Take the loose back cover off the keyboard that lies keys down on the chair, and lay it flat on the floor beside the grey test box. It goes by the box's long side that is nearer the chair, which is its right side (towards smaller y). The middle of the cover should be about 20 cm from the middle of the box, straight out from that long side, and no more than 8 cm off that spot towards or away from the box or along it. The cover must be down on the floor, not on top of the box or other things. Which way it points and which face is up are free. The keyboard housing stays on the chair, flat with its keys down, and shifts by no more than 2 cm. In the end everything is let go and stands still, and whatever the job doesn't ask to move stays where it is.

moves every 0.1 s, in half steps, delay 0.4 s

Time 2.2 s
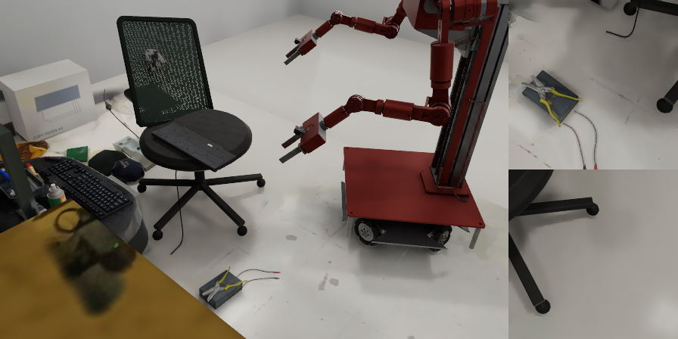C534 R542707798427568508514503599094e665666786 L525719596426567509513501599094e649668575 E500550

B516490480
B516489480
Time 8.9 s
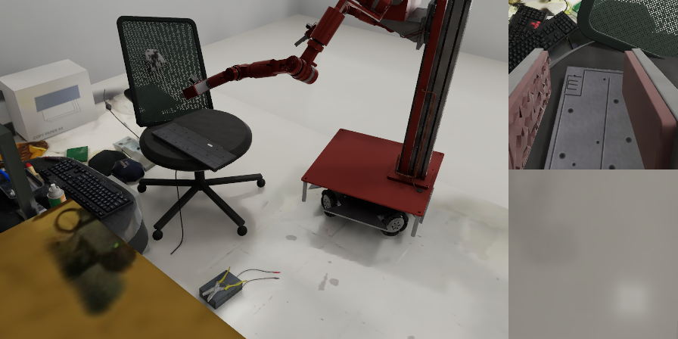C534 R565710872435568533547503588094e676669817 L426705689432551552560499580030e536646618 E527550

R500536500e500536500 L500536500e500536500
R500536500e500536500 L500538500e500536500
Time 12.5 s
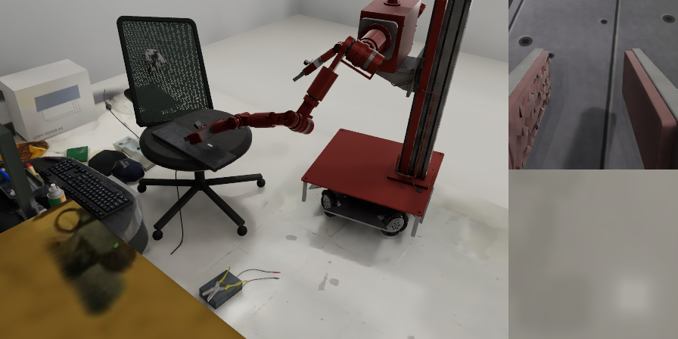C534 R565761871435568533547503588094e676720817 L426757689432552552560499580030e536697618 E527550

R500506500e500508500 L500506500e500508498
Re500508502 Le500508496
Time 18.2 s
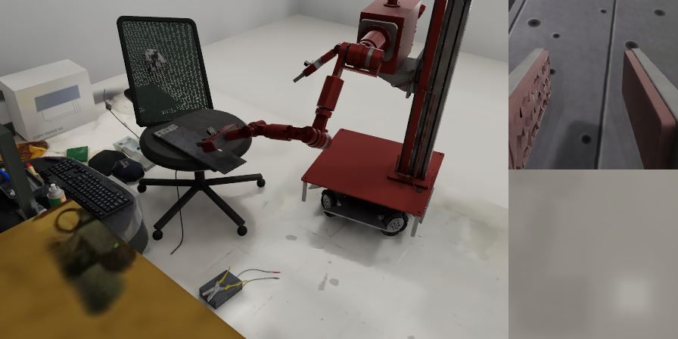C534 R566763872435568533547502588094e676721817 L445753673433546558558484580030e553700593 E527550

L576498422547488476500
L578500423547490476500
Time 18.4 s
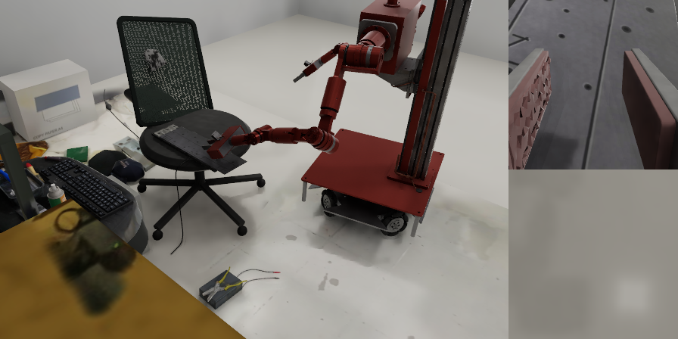C534 R566763872435568533547502588094e676721817 L452752664434542563552465578030e555692583 E527550

L578498423547490478500
L576500426547490478500
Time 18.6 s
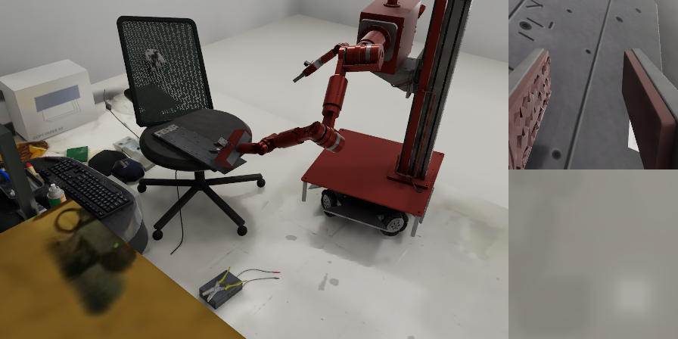C534 R566763872435568533547502588094e676721817 L458752658435537566547451574030e555685576 E527550

L574502428547490476500
L552520450549490476500
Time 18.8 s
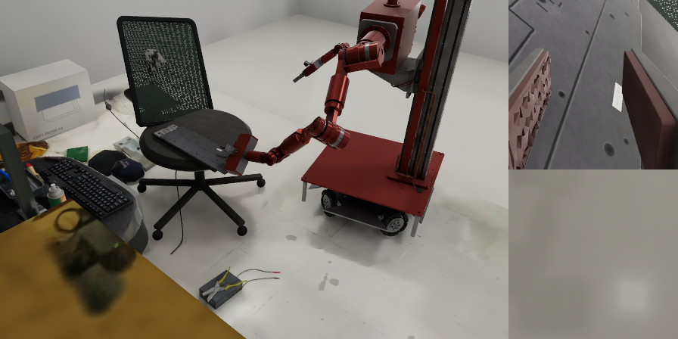C534 R566763872435568533547502588094e676721817 L466751650435530570538434564030e556679571 E527550

L533542469551488474500
L512548494551488476500
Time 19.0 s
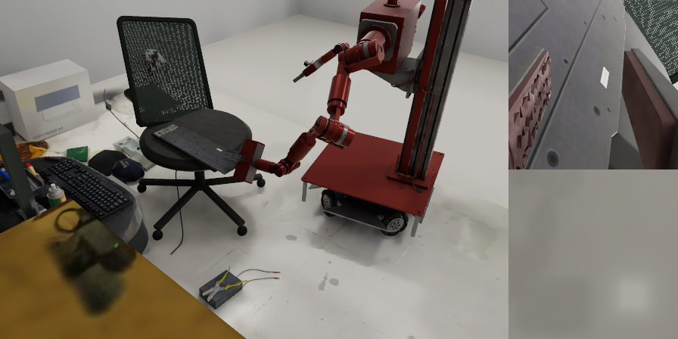C534 R566763872435568533547502588094e676721817 L474751642434522572530420552030e558677569 E527550

L496550506549488479500
L481530525532494489500
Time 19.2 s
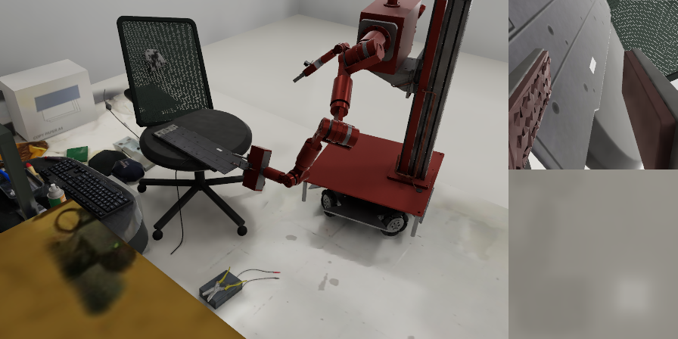C534 R566763872435568533547502588094e676721817 L481752635433516573520410538030e561680569 E527550

L471510535514498498500
L467500535506500498500
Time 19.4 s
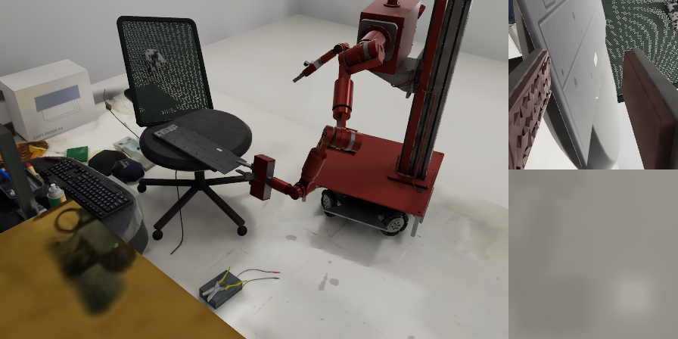C534 R565763871435568533547502588094e676721817 L484758631431509571509403521030e565689573 E527550

L467500533
L471500529502500500500
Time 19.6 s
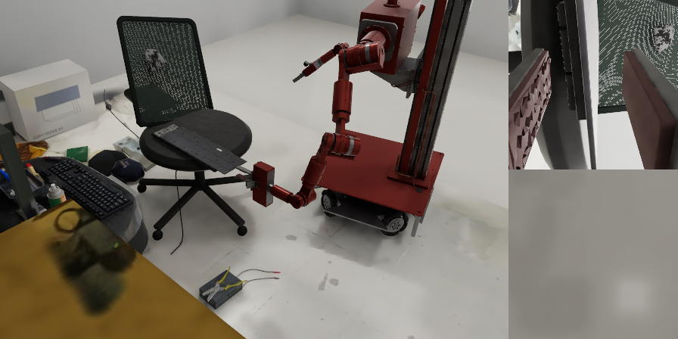C534 R565763871435568533547502588094e676721817 L484764633429502570500400504030e566699582 E527550

L477500525
L485498518
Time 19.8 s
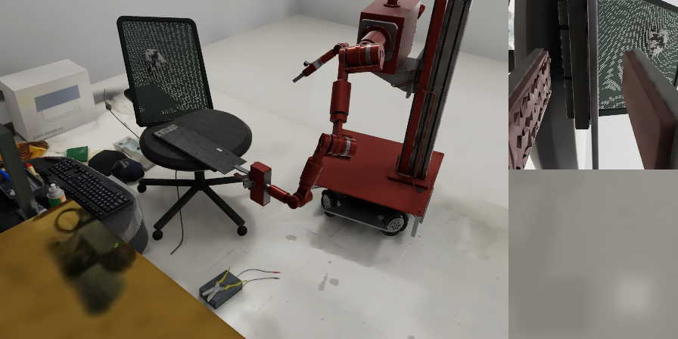C534 R565763871435568533547502588094e676721817 L479763636428500569500400501030e564702586 E527550

L490498510
L494500504
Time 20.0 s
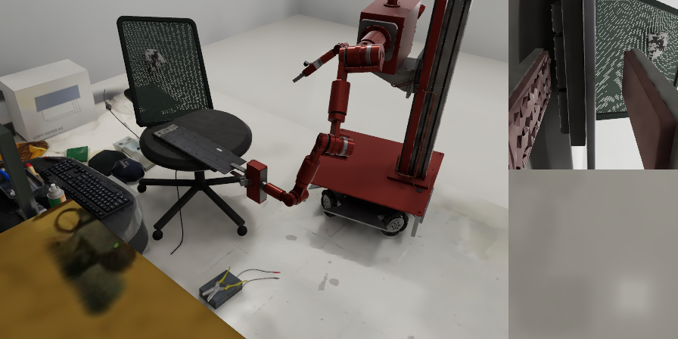C534 R565763871435568533547502588094e676721817 L476763639428500569500400500030e562702588 E527550

hold
hold
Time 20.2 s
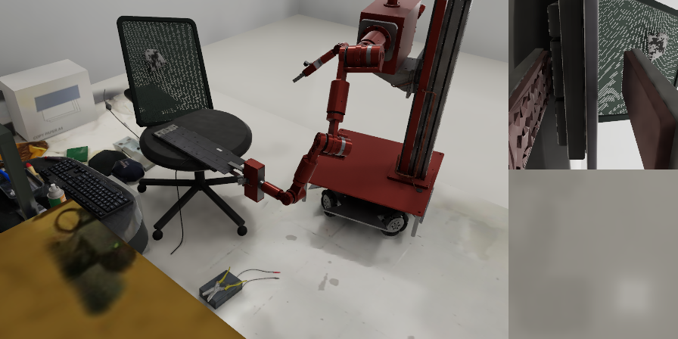C534 R565763871435568533547502588094e676721817 L475763640428500569500400500030e561703589 E527550

hold
hold
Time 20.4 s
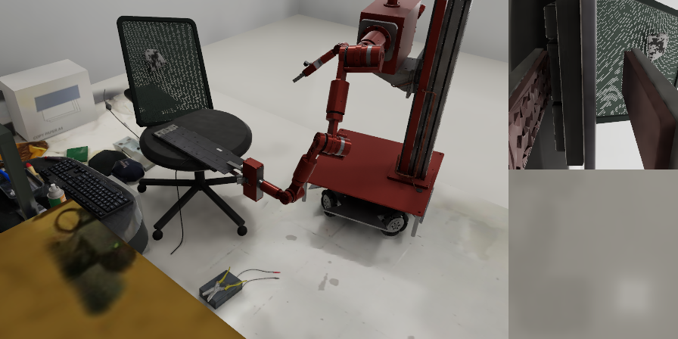C534 R565763871435568533547502588094e676721817 L474763641428500569500400500030e561703590 E527550

L500500502502500500469
L502500500502500500469
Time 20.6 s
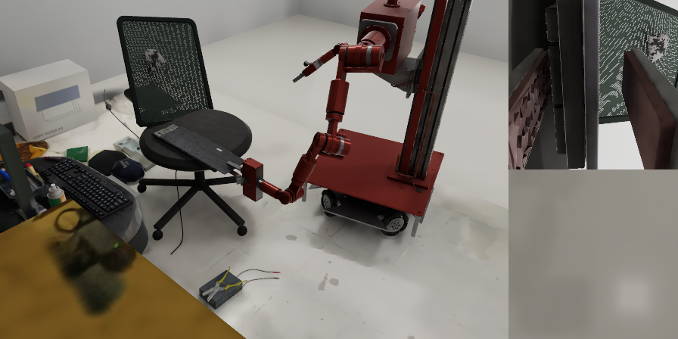C534 R565763871435568533547502588094e676721817 L474763641428500569500400500030e561703590 E527550

L502500500500500500485
hold
hold
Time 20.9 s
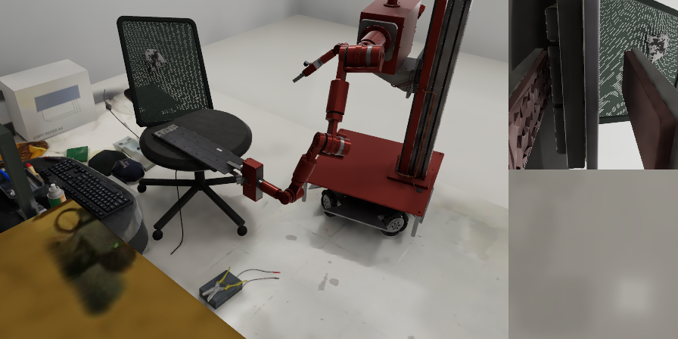C534 R565763871435568533547502588094e676721817 L474763641428500569500400500015e561703590 E527550

hold
L500492500
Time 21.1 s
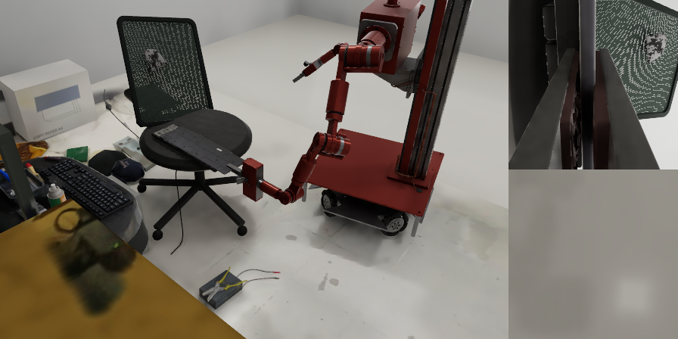C534 R565763871435568533547502588094e676721817 L474763642428499569500400499004e561703590 E527550

L502482498502498500496
L506462494
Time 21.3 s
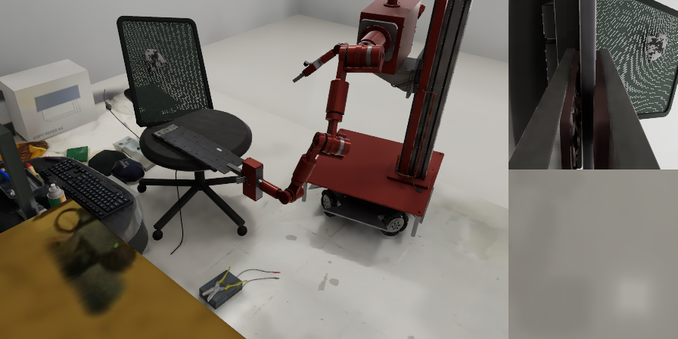C534 R565763871435568533547502588094e676721817 L474763642428499569500400499004e561703590 E527550

L508446492504500502496
L513448482502488502497
L521454473500476502497
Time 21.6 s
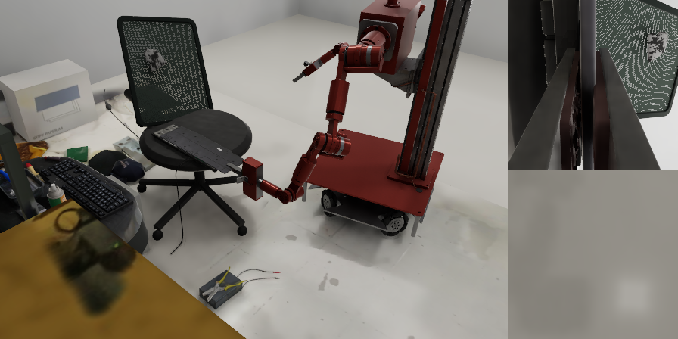C534 R565763871435568533547502588094e676721817 L474762642428500569500400499004e561702588 E527550

L529478467500466498497
L531494465502460498497
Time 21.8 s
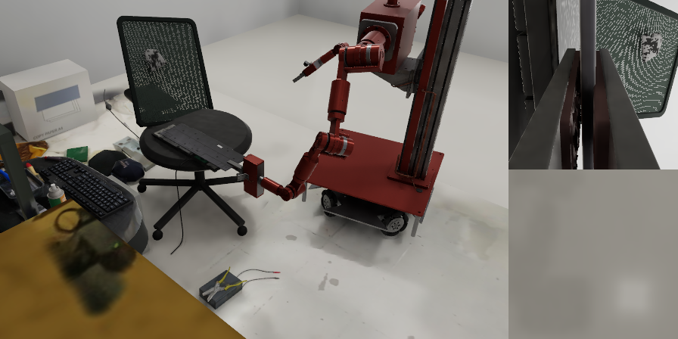C534 R565763871435568533547502588094e676721817 L475756641428498569500400498004e563698582 E527550

L533502467502458496497
L531502467502456498497
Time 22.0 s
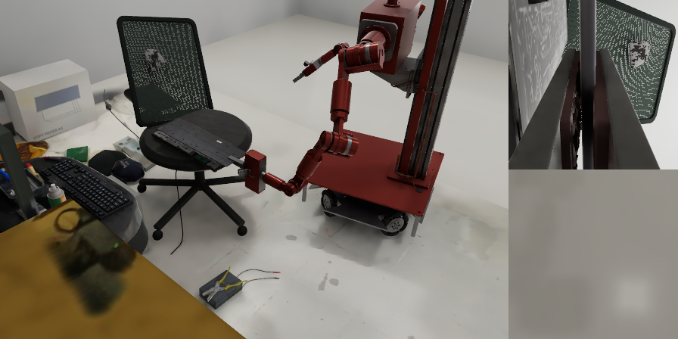C534 R565763872435568533547502588094e676721817 L477751639422497563502400498004e567695577 E527550

L533502467502456498497e597544527
L531502467502456498497e595546539
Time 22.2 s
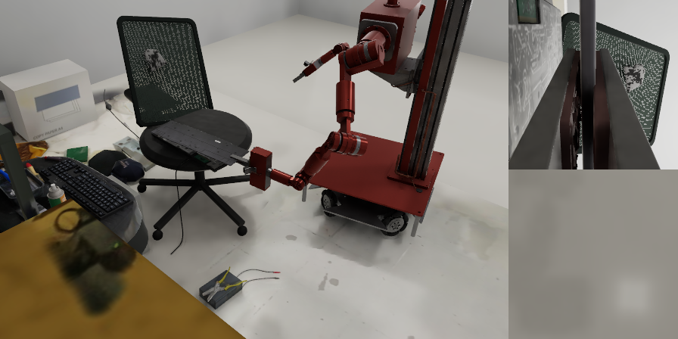C534 R565763872435568533547502588094e676721817 L480750636414497550502400498004e575695574 E527550

L531502467502456498497
L531500467502456500497
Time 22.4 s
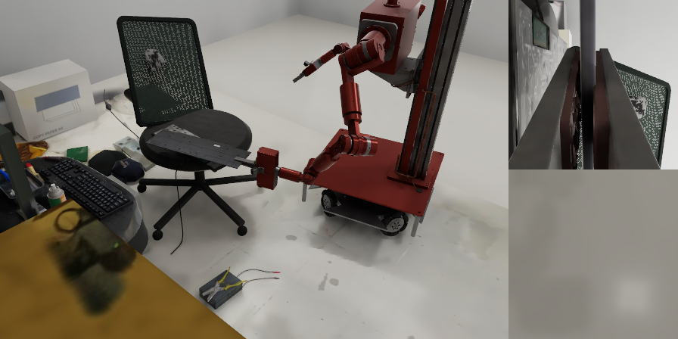C534 R565763872435568533547502588094e676721817 L483750632407498536501400499004e584698575 E527550

L531502467502458498497
L531504469502458496497
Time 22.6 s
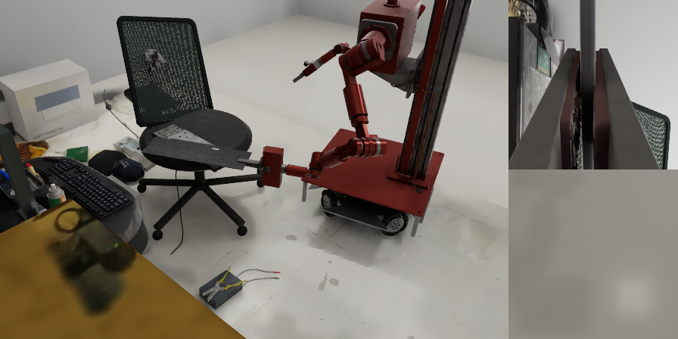C534 R565763872435568533547502588094e676721817 L486750629403499524501400499004e591701577 E527550

L529512471504460490496
L527518473506462486497
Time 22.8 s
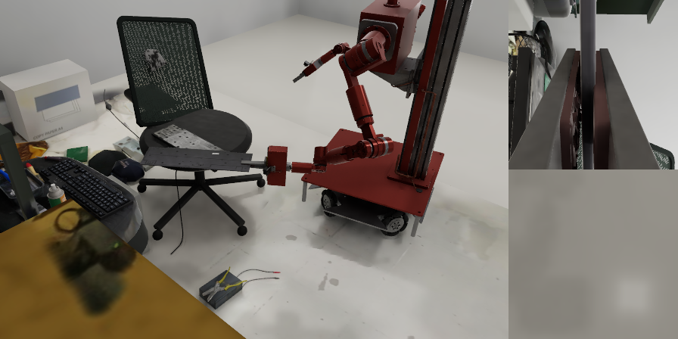C534 R565763872435568533547502588094e676721817 L490750625400499504501400499004e601707584 E527550

L523524477507468478496e538518555
L520530483511474474497e531512543
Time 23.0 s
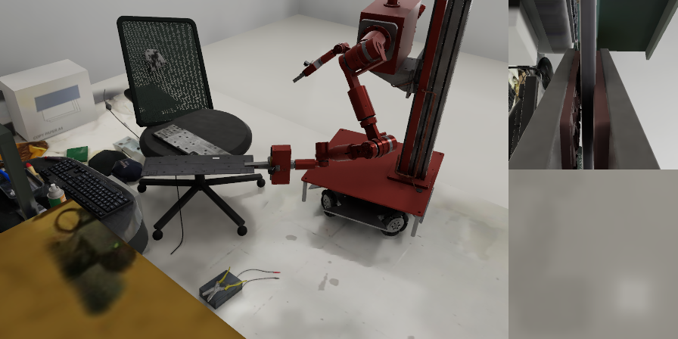C534 R565763872435568533547502588094e676721817 L493751621401501488500400499004e607710590 E527550

L514530486511482476497
L512526490509486478497
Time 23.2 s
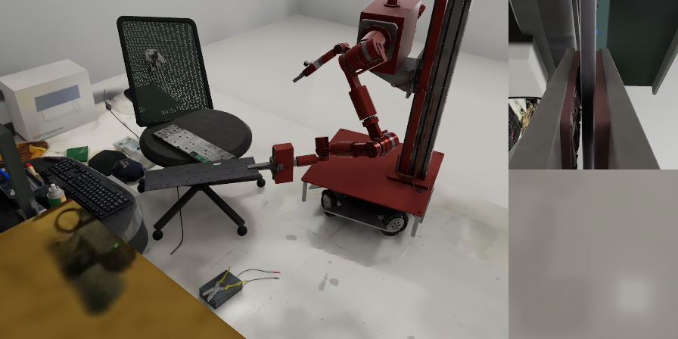C534 R565763872435568533547502588094e676721817 L496753619404506474494400497004e611713597 E527550

L508518494508490484497
L504510496506494490497
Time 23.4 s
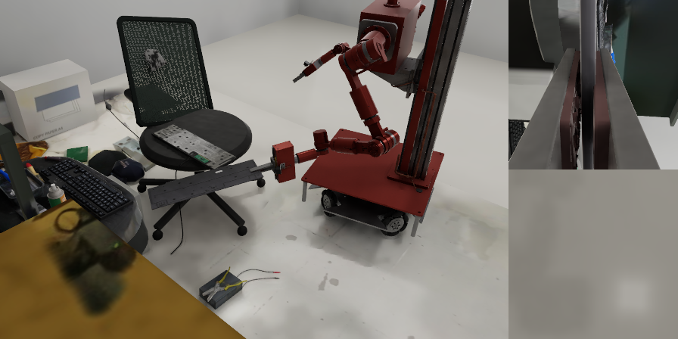C534 R565763872435568533547502588094e676721817 L498756617408517465485401493004e614715601 E527550

L500504498
hold
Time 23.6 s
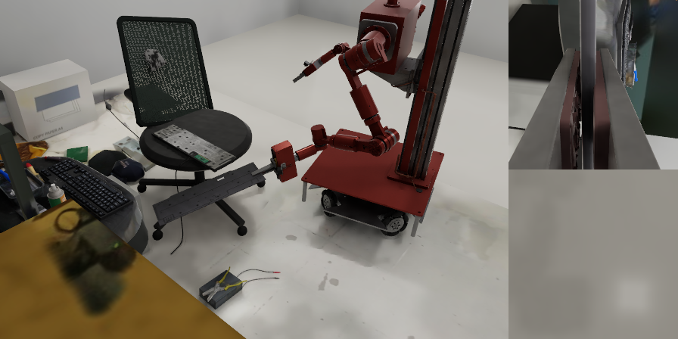C534 R565763872435568533547502588094e676721817 L500759615411526461477403489004e615715603 E527550

hold
hold
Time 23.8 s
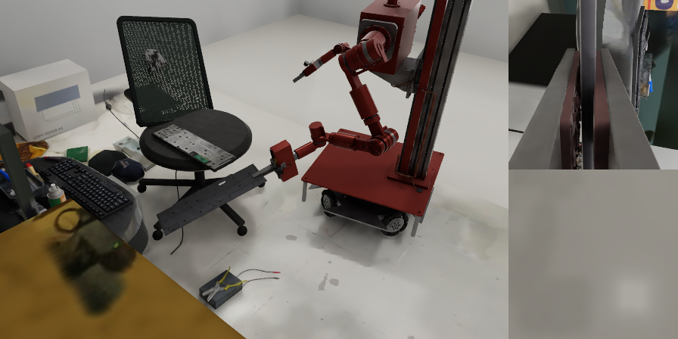C534 R565763872435568533547502588094e676721817 L500760615413530460473405486004e614715604 E527550

hold
R500514500e500514500 L500514500e500514502
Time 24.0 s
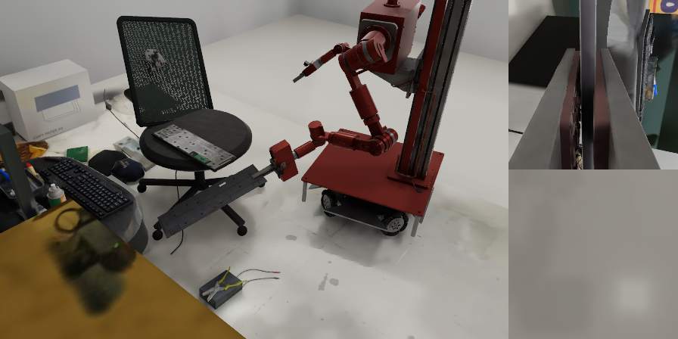C534 R565763872435568533547502588094e676721817 L500760615414530460473405486004e614715604 E527550

R500528500e500528500 L500528500e500528502
R500536500e500536500 L500534500e500536500
R500536500e500536500 L500534500e500536500
R500536500e500536500 L500536500e500536500
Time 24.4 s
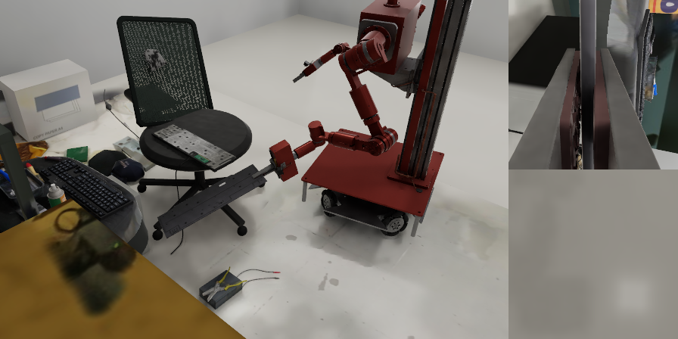C534 R565763872435568533547502588094e676722817 L500761615414530460473405486004e614716604 E527550

R500536500e500536500 L500536500e500536500
R500536500e500536500 L500536500e500536500
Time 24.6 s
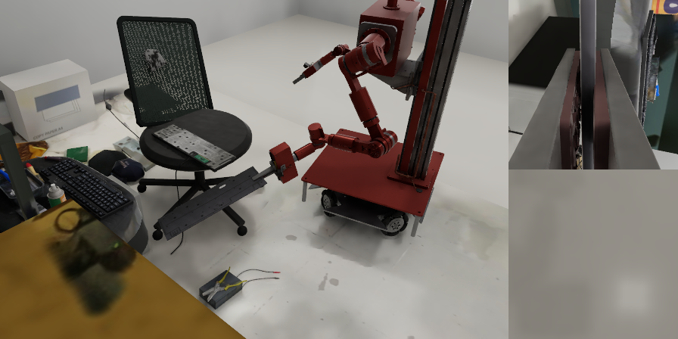C534 R565767872435568533547502588094e676725817 L500764615414530460473405486004e614720604 E527550

R500536502e500536500 L500536500e500536500
R500536500e500536500 L500536500e500536500
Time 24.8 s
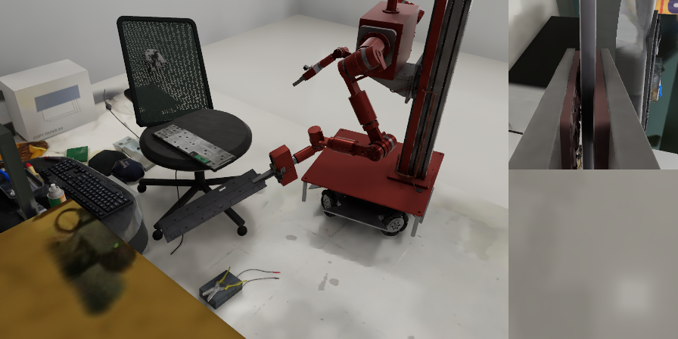C534 R565771872435568533547502588094e676729817 L500768615414530460473405486004e614723604 E527550

R500536500e500536500 L500536500e500536500
R500536500e500536500 L500536500e500536500
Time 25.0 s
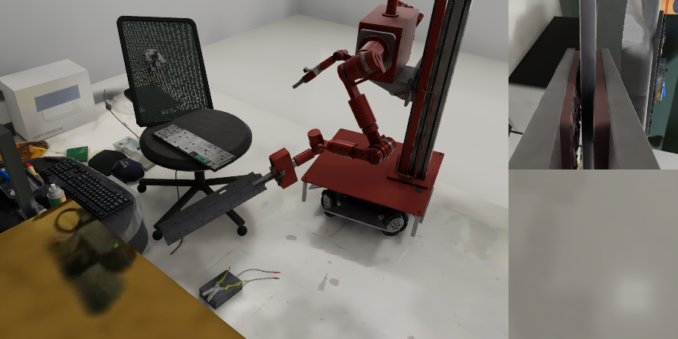C534 R565774872435568533547502588094e676732817 L500771615414530460473405486004e614727604 E527550

R500536500e500536500 L500534500e500536500
R500536500e500536500 L500536500e500536500
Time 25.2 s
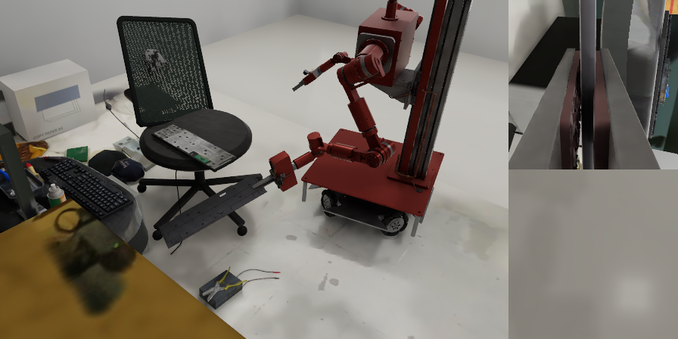C534 R565778872435568533547503588094e676736817 L500775615414530460473405486004e614730604 E527550

R500536500e500536500 L500536500e500536500
R500534500e500536500 L500536500e498536500
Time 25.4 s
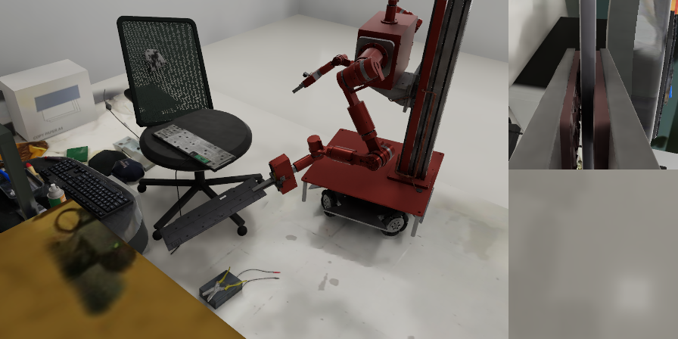C534 R565781872435568533547503588094e676739817 L500778615414530460473405486004e614733604 E527550

R500536500e500536500 L500536498e500536500
R500536500e500536500 L500536500e500536502
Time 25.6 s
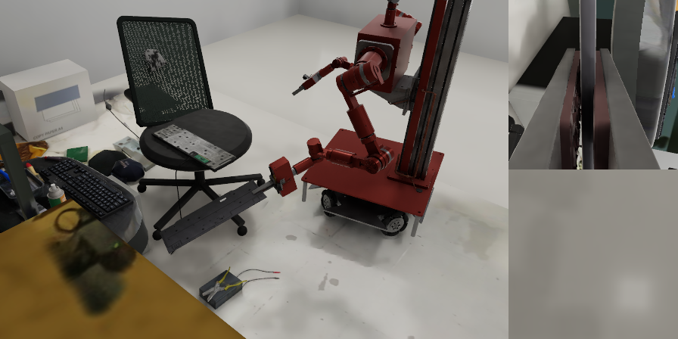C534 R565785872435568533547503588094e676743817 L500782615414530460473405486004e614737604 E527550

R500536500e500536500 L500536500e498536502
R500536500e500536500 L500536500e498536500
